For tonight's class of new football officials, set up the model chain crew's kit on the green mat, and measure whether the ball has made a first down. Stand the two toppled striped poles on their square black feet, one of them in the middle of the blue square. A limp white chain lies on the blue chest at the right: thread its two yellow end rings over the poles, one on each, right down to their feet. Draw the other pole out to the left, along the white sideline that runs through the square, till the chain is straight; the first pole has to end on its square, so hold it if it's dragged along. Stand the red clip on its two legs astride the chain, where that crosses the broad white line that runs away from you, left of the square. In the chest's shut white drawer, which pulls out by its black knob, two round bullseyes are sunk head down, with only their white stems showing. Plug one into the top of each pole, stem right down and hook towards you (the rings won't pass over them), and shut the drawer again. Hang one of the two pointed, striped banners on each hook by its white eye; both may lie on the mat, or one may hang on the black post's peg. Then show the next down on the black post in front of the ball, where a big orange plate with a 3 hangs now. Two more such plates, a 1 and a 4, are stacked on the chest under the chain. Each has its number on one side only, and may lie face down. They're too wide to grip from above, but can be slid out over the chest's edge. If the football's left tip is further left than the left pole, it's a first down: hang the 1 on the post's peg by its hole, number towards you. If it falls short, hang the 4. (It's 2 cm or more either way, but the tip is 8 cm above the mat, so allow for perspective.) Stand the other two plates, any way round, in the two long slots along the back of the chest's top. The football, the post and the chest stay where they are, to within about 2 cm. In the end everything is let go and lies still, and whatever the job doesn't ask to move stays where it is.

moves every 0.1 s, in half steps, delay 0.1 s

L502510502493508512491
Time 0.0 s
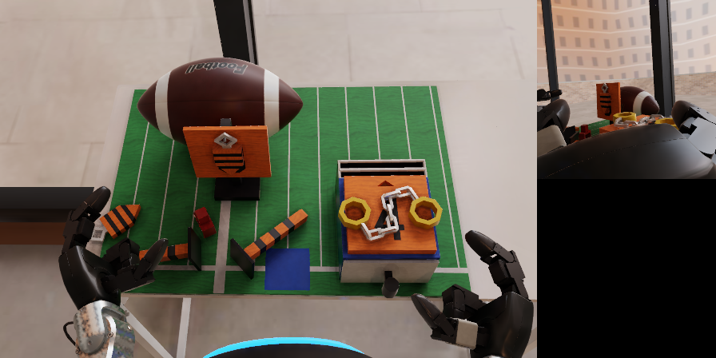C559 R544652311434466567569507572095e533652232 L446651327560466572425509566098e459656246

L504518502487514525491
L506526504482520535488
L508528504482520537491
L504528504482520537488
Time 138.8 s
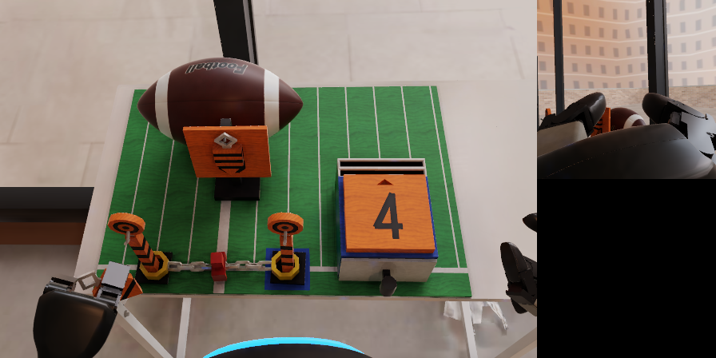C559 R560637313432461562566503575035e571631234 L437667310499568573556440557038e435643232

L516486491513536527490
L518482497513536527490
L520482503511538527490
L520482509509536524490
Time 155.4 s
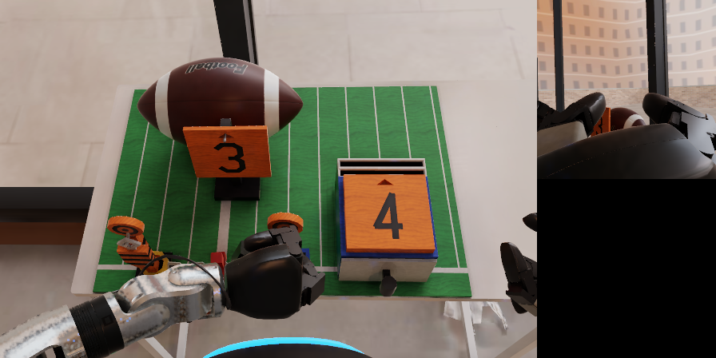C559 R560637313432461562566503575036e571631234 L495664320513564576596512473038e431631276

L500512504e504494508
L500510502e504492510
L498514500
L500500500500500500490
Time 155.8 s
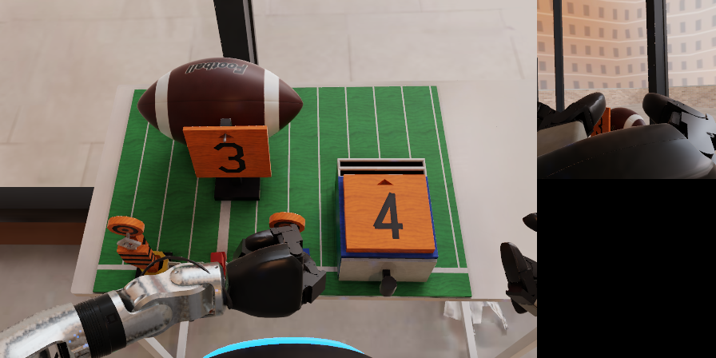C559 R560637313432461562566503575036e571631234 L495664320514562578596512473038e432630277

L500500500
hold
hold
hold
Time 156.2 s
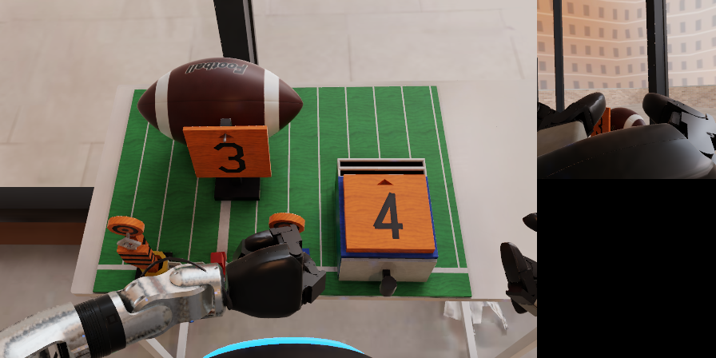C559 R560637313432461562566503575036e571631234 L495664320514561578596512474038e432630277

L502500500500500500523
L502500500500500500523
L500500500500500500520
L500500500500500500514
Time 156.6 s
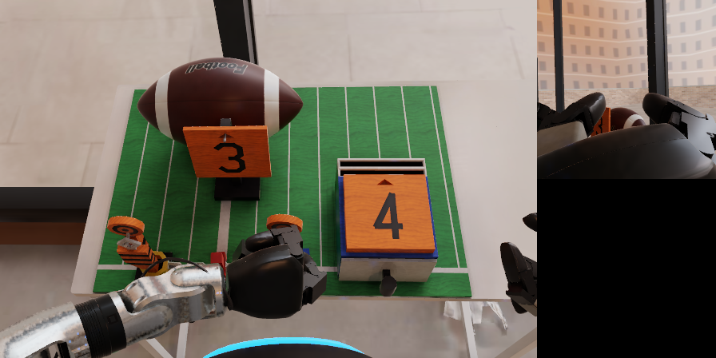C559 R560637313432461562566503575036e571631234 L495665320514562577596512473044e432630277

L500498500500500498510
L500500500500500498508
L500498502500500498507
L500500502500500500506
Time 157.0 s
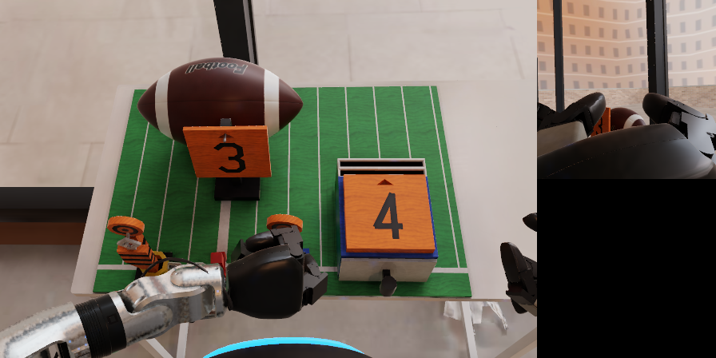C559 R560637313432461562566503575036e571631234 L495665320514562577596512473050e432630277

L500500502500500500506
R477506519496492490500 L497488486500500500506
R454512536493484482500 L493474470498500498506
R446516542491480478500 L494470464498500496505
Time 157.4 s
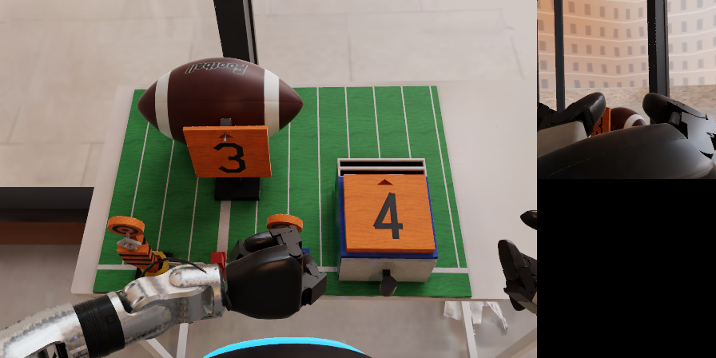C559 R558637315429463560564502577036e571631236 L494664319514562577596512473051e431629276

R444522541489482477500 L497472470494498490505
R440522545487482475500 L497474476491494486505
R444522541487482475500 L495476482491492486505
R442524541487482475500 L495478488487492479505
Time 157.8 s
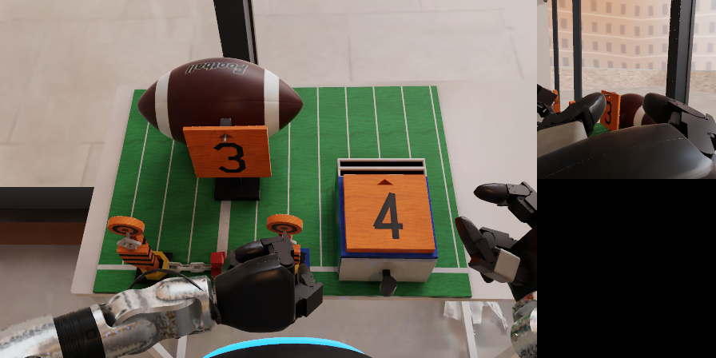C559 R548639323419475553555498584036e572633245 L493660314515564575597506475051e427627273

R440524543487482473500 L492480494485490475505
R444520539489482475500 L492484498485490475505
R444524539487482473500 L490482498485488475505
R442522543487482473500 L488480497483488473505
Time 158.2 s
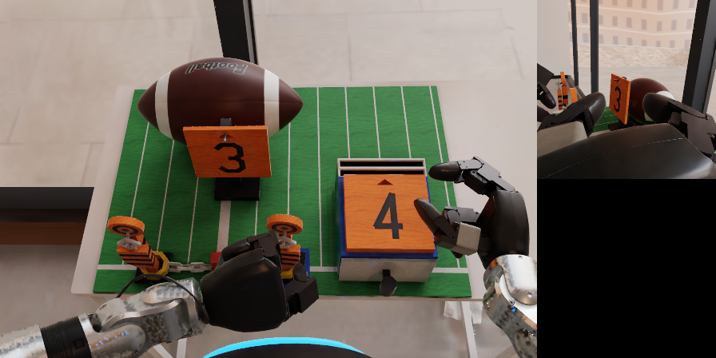C559 R537641331411489544544496589036e572633256 L492657313520568570598492481051e426627270

R446520540489484475500 L488482497485490475505
R444522537487484473500 L488480499485490473505
R440520541489482471500 L486480499483488471505
R444516539491484474500 L486482499485488473505
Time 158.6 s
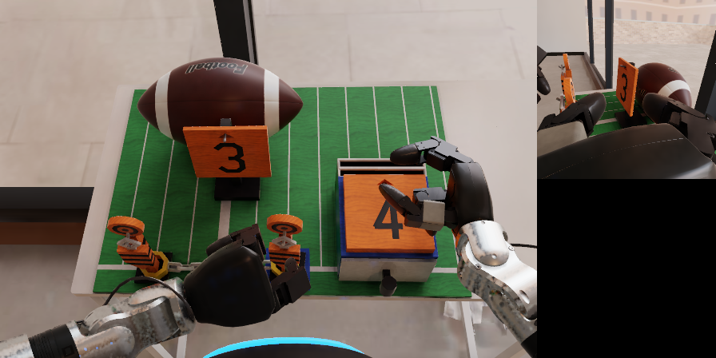C559 R527643338406504534534495594036e569633266 L489654313526571565596476489051e424626267

R446520538489484473500 L486480499485488473505
R442518539487484471500 L484478499485488471505
R446512536489486473500 L484482499487490475505
R446514536489486471500 L484482501485488473505
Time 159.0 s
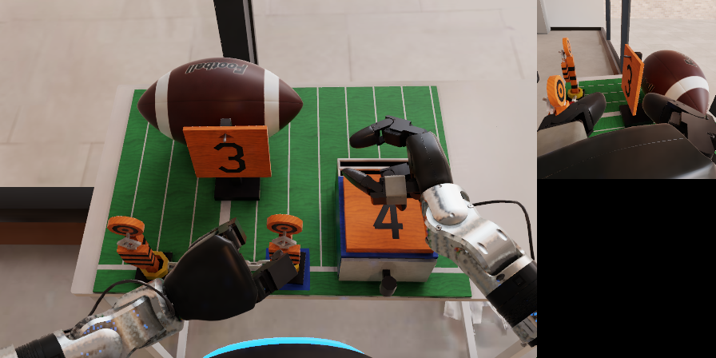C559 R517644344405518524524496597036e564632277 L487652313531573561592462498051e423626264

R440512539489484469500 L482482501483488471505
R446506536491486474500 L484484501485488475505
R448510534491488470500 L484482501485488473505
R442506533491488468500 L482482501485488471505
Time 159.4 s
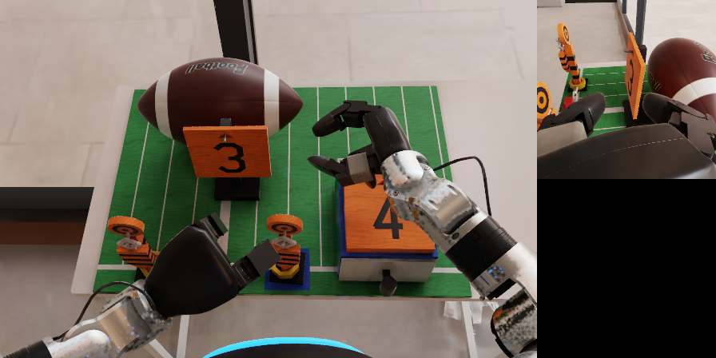C559 R506646351407535513513500599036e554628288 L483649313539573556584447510051e421625262

R447502530493488472500 L482484501487490475505
R451508528491490474500 L480484501485490471505
R445510526493490472500 L478482501483488467505
R441510521495492478500 L474482501480486463505
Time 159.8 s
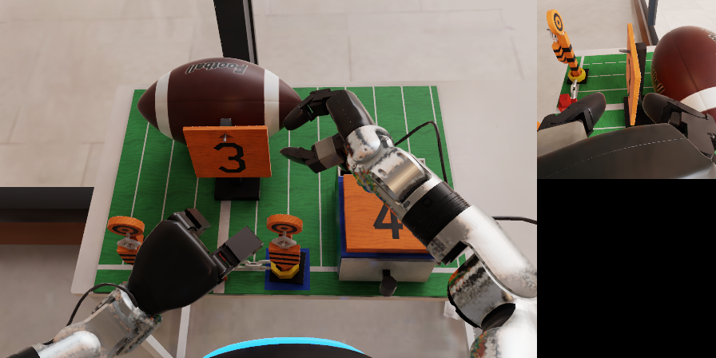C559 R495648355413549502505505600036e543624295 L480646313548570553573435521051e420624259

R453516518499496482500 L472480503480484461505
R471514513502500490500 L470480503480484461505
R477504511506500492500 L470480503480484459505
R490494510506500494500 L470480505480486459505
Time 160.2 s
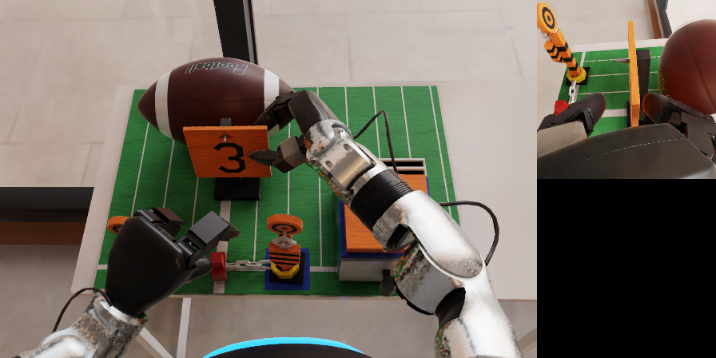C559 R486652356417555498503509600036e531621298 L475643314558564550554424536051e419622256

R492488508506498496500 L468482505480486459505
R496482508506498496500 L464482504480484459505
R494482506506496496500 L464482504482484459505
R494482506506498496500 L462482504482484459505
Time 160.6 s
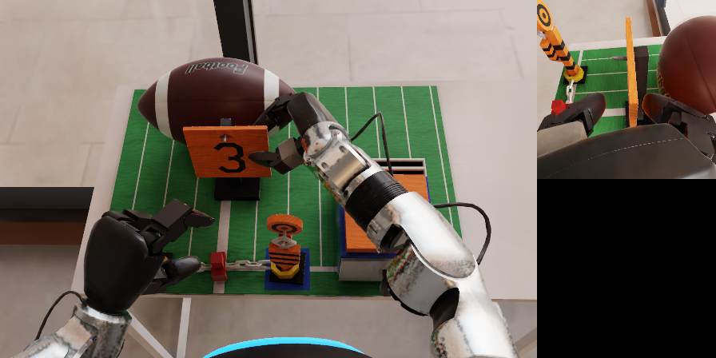C559 R486653356417556498504509600036e530621298 L469641315568555549530418550051e418621254

R494484506506498496500 L462482504482486459505
R496488504 L460482502482486459505
R498494502 L460480502484486459505
R498496502 L460482502484486459505
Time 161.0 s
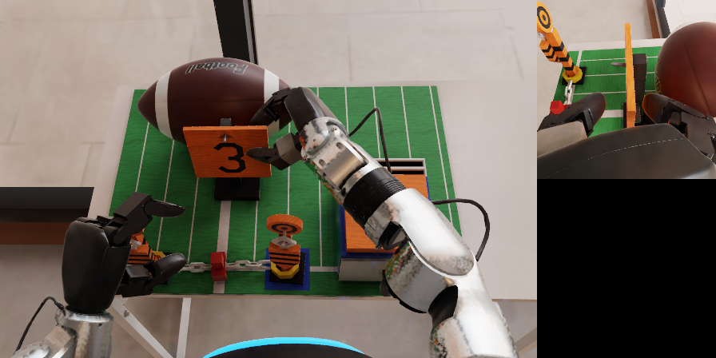C559 R485652357418557499503507600036e529620298 L464639315575544550508420559051e418619252

L460482502484486457505
L460484502484486457505
L458484500484486457505
L458484500484488457505
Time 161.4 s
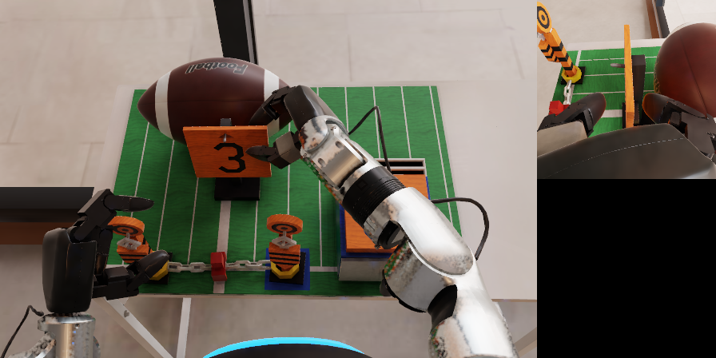C559 R485651357418557499503506600036e529620298 L457636315580528553480429567051e417617250

L456484500484490457505
L456484500484490457505
L456486500484490457505
L456488500486490457505e499494484
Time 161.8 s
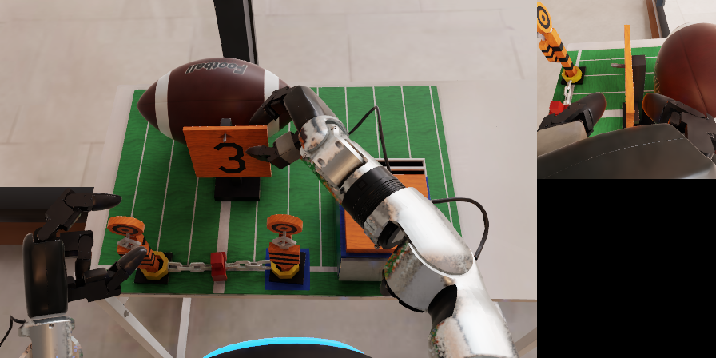C559 R485651357418557499503506600036e529620298 L450634315581513557458444572051e417614248

L454488500486490457505e501496484
L452486502488490457505
L452484502490492457505
L450488502490490455505
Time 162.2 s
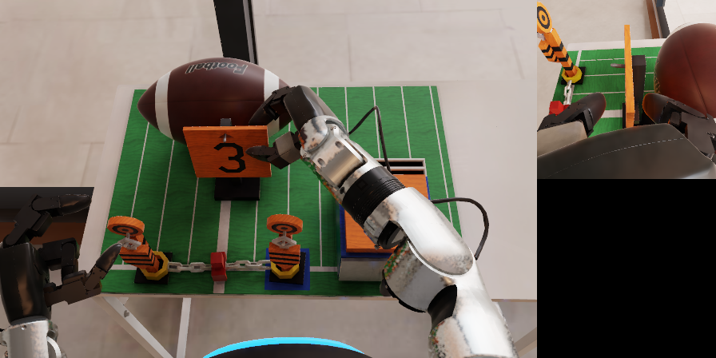C559 R485651357418557499503506600036e529620298 L443633315579497561442465573051e417613246

L448492500490488455505
L450494498490490459505
L456496496492492466505
L466496496493494472505
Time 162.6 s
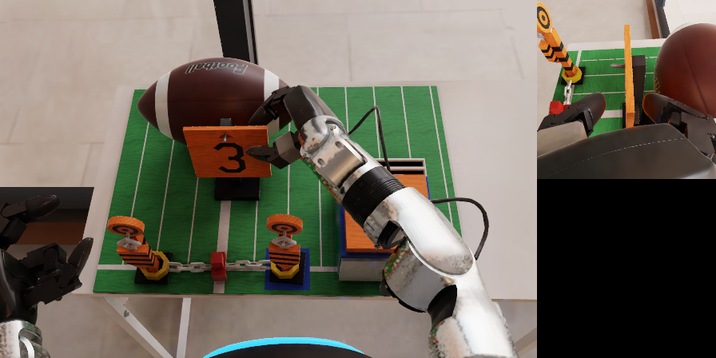C559 R485651357418557499503506600036e529620298 L435632315572482567431487571051e417611245

L472496497495494476505
L478496497495496480505
L480496497497496484505
L480498497497496484505
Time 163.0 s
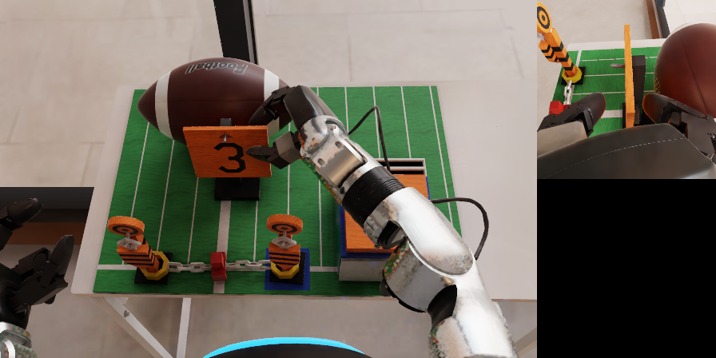C559 R485651357418557499503506600036e529620298 L431632315566474570427500569051e417609244

L484498497498498490505
L486498497498498490505
L488498495498500490505
L490498496498500494505
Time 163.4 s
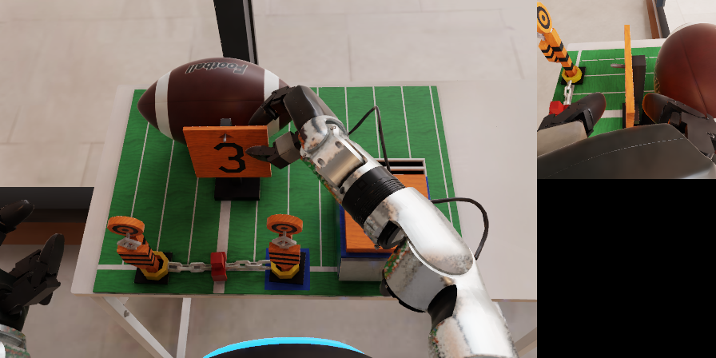C559 R485651357418557499503506600036e529620298 L428632314562469572427509567051e417608244

L494498498500500500505
L498498500500500502505
L498498498500500502505
L498498498500500504505
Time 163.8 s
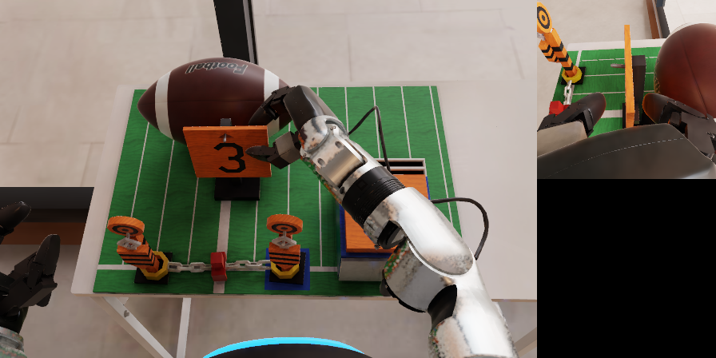C559 R485651357418557499503506600036e529620298 L427632314561467572427512567051e417607244

L498498498502500504505
L500498500502502504505
L500500500500502502505
L500500500500500502505
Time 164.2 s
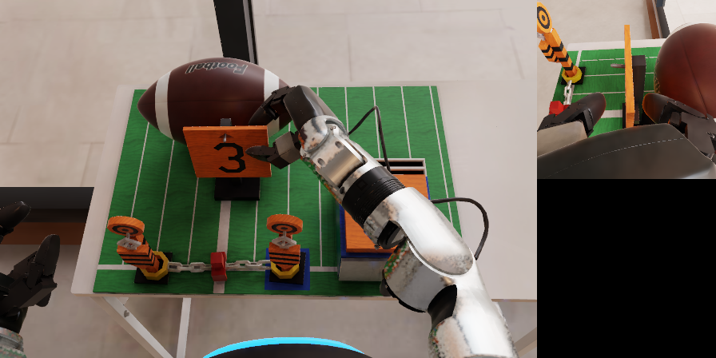C559 R485651357418557499503506600036e529620298 L427631314561467572427511567051e417607244

L500502500500500500505
L498502500500500500505
R500500500500500500463 L500502500500500500505
R500500500500500500463 L500500500500500500505
